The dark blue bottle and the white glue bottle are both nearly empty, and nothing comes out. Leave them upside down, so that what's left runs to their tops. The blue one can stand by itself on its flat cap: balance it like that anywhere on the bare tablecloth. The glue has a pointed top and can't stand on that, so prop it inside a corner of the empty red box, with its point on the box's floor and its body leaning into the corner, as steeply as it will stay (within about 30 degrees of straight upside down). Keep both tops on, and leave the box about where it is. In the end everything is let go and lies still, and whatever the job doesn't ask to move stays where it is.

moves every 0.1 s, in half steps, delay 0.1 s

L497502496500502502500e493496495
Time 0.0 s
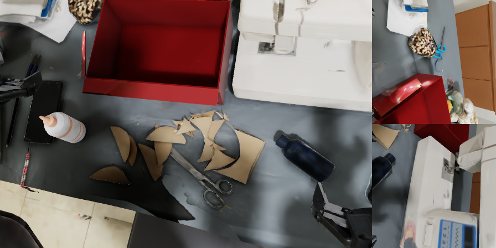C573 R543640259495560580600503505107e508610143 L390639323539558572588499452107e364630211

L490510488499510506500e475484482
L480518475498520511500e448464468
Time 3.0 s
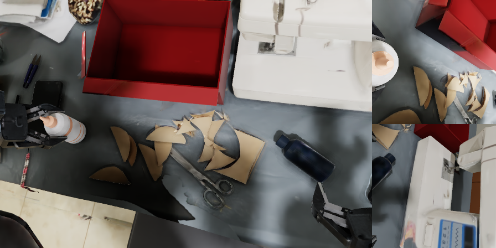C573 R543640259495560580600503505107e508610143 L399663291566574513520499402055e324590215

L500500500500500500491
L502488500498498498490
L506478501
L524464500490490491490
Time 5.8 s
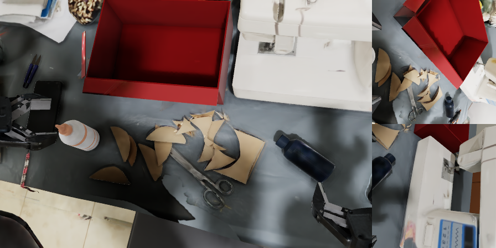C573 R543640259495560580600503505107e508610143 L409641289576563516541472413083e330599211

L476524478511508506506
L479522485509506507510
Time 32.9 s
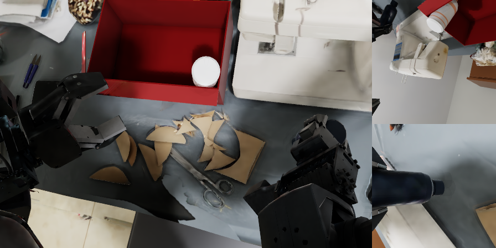C573 R540652279536576554440474576049e564554247 L459602285582527551509407536089e368627197

R509508490502476463490e490562516
R508508488503470459490e482556523
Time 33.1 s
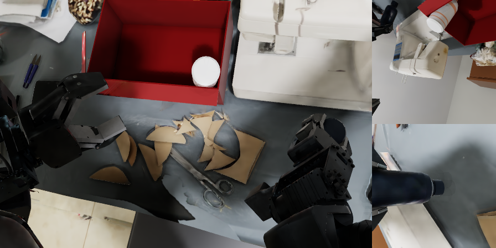C573 R540651280539573556435478573049e564558248 L459602285582527551509407536089e368627197

R506508489503468457490e490550512
R507510491503468457490e505542493
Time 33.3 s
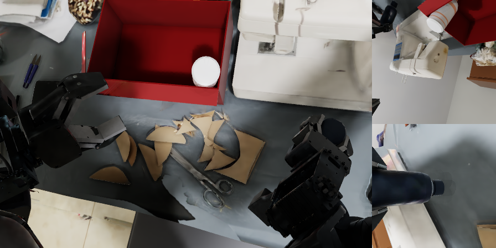C573 R540651280541568561427485567049e563562249 L459602285582527551509407536089e368627197

R510508496505478467490
R508506501503488479490
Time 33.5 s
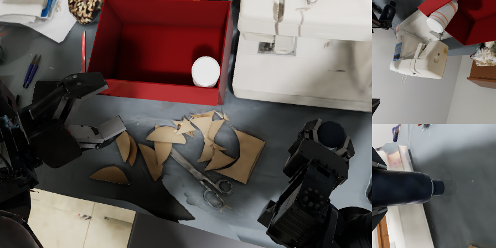C573 R541652279544561566419495558049e563565249 L459602285582527551509407536089e368627197

R502504500501494492490e515508479
Re515504479
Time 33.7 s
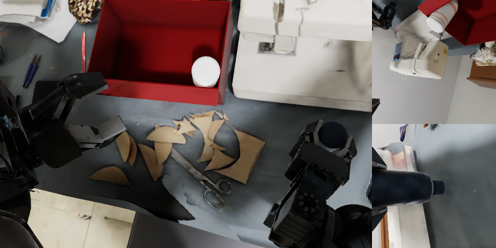C573 R541652279545558568417500555049e564567248 L459602285582527551509407536089e368627197

hold
hold
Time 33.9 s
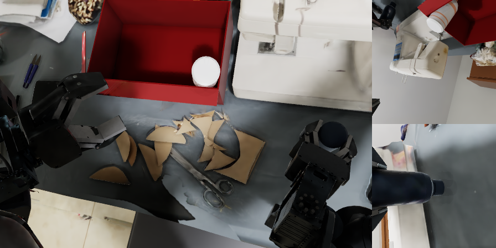C573 R542652279545557569416500555049e565567246 L459602285582527551509407536089e368627197

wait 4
R498504500
R496506501
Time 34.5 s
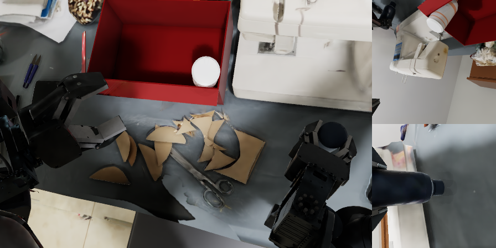C573 R541653279545558568416500555049e566567246 L459602285582527551509407536089e368627197

R498508500e521514468
R498508500e526516459
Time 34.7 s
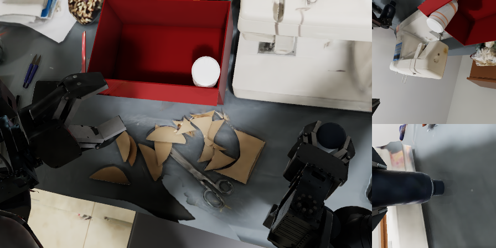C573 R541653279544558569416500555049e566568245 L459602285582527551509407536089e368627197

R504508497
R502510498
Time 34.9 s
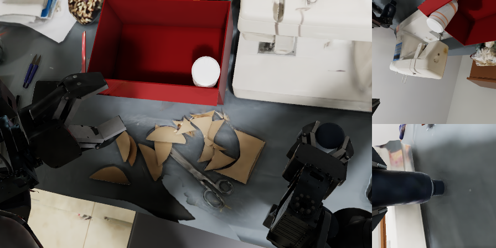C573 R541654279545558568416500555049e568569241 L459602285582527551509407536089e368627197

R502508500
R504506497e515510469
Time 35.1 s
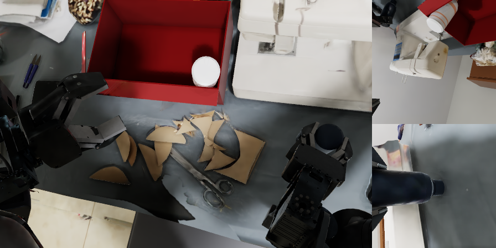C573 R541655279545558568416500555049e569570240 L459602285582527551509407536089e368627197

R500500500
R500500500
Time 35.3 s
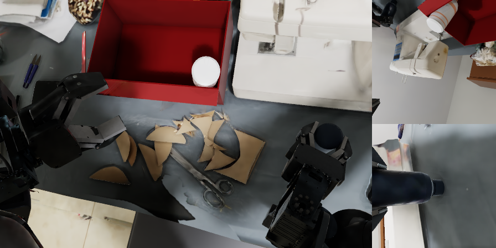C573 R540655279544557569416500555049e570571239 L459602285582527551509407536089e368627197

hold
hold
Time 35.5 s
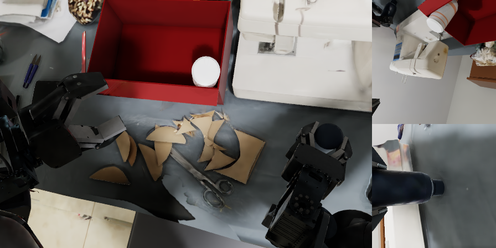C573 R540655279545557569416500555049e570571238 L459602285582527551509407536089e368627197

hold
Re494498511
R500500500500498500520
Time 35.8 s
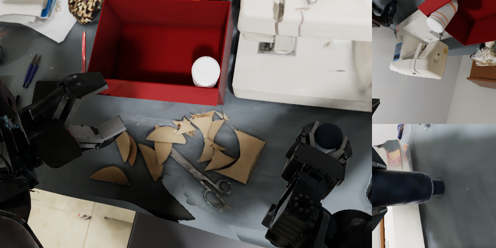C573 R540655279545558568417499555049e570571238 L459602285582527551509407536089e368627197

R500500500500498498520e503500495
R502500502500500498516e505502491
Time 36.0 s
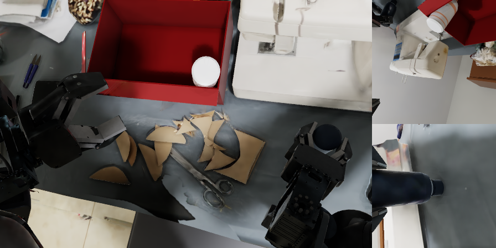C573 R540655279545558568416500554058e570571238 L459602285582527551509407536089e368627197

R500498502502500502505
hold
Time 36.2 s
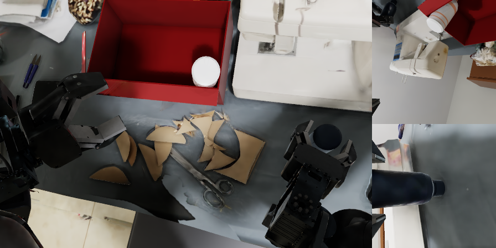C573 R540655279545557569416500555068e570571238 L459602285582527551509407536089e368627197

hold
hold
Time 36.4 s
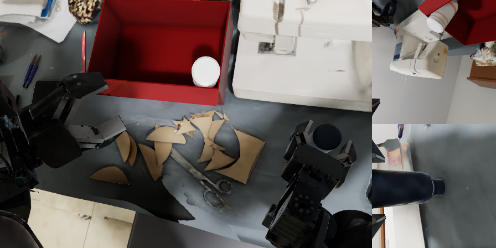C573 R540655279544557569416499554068e570571237 L459602285582527551509407536089e368627197

R494492489
R487484480
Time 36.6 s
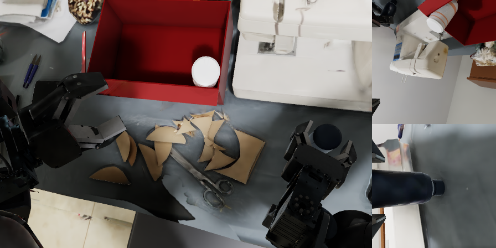C573 R540655279544557569416500554068e570571237 L459602285582527551509407536089e368627197

R475470462498500500516
R467460451498500500516e527506441
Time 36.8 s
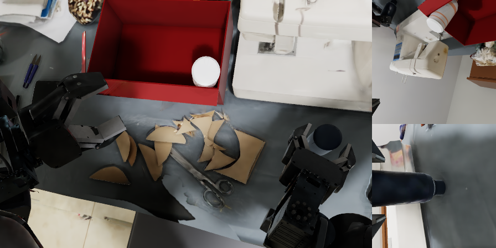C573 R538652276545557569416500554071e571571236 L459602285582527551509407536089e368627197

R468460453500500502527e531510428
R477464457500504502519
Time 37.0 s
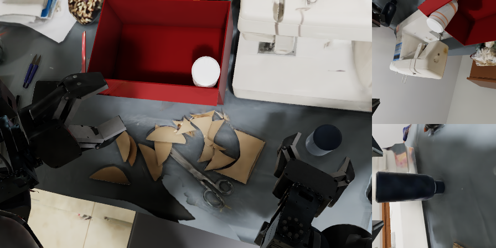C573 R535648271544557569415501553085e573571231 L459602285582527551509407536089e368627197

R486482476500502502512
R493494493e507504481
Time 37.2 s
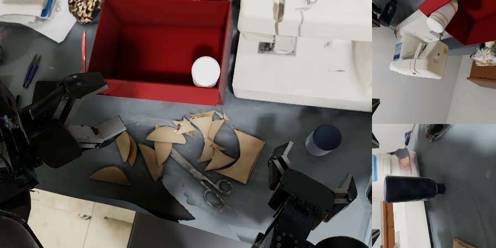C573 R533645267545557569416500554099e575572227 L459602285582527551509407536089e368627197

Re505502483
hold
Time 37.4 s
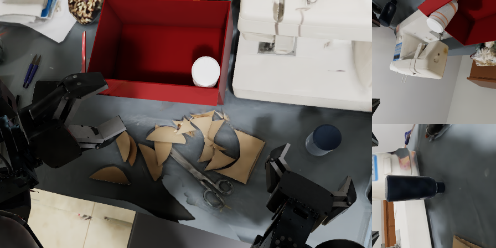C573 R533645267544557569416500554100e575573225 L459602285582527551509407536089e368627197

hold
hold
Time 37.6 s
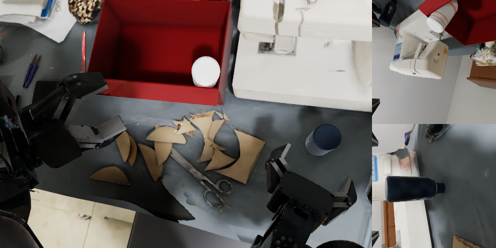C573 R533645267544557569416500554100e576573225 L459602285582527551509407536089e368627197

hold
hold
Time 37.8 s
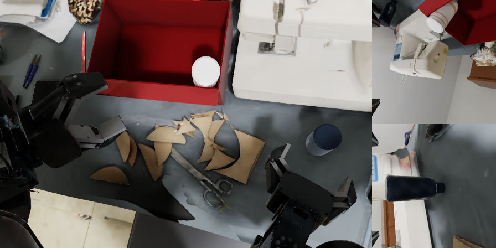C573 R533645267544557569416500554100e576573225 L459602285582527551509407536089e368627197

hold
hold
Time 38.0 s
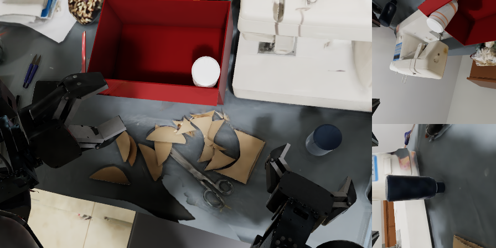C573 R533645267544557569416499554100e576573225 L459602285582527551509407536089e368627197

hold
hold
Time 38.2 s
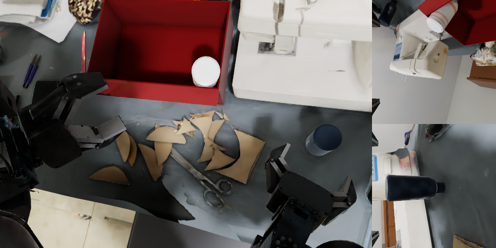C573 R533645267544557569416499554100e576573224 L459602285582527551509407536089e368627197

hold
hold
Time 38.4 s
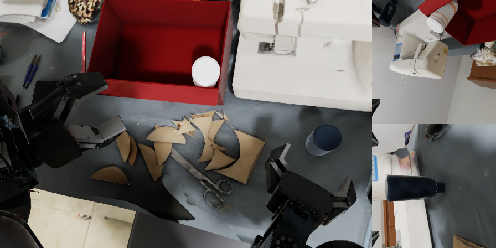C573 R533645267544557569416499554100e576573224 L459602285582527551509407536089e368627197

hold
hold
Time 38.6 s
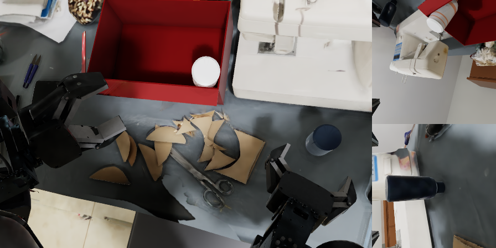C573 R533645267544557569416499554100e576573224 L459602285582527551509407536089e368627197

done
